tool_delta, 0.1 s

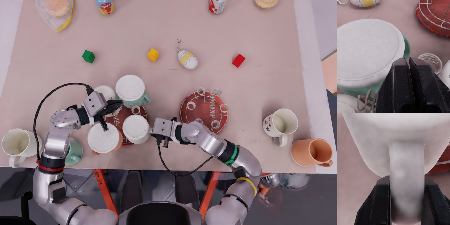R -31 772 135, -76 64 12, 15 0 99, 18. L -137 682 209, 79 41 46, 50 2 -87, 3. Camera 853, 2 97 26, 100 -2 0

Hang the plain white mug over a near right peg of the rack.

R500500500500500500517 L490499501501496497501
